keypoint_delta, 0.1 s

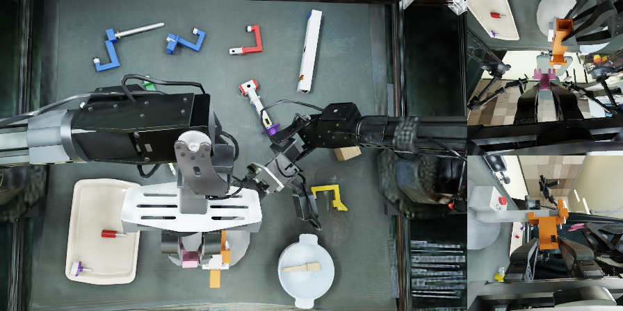R 3 525 -71, -71 -1 -70, 1 -100 0, 36. L -37 413 -109, -8 76 -65, 100 9 -2, 20. Camera 699, 5 100 7, 100 -5 0

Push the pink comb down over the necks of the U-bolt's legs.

R501501490505467496504539496 L517499503492487489531493489
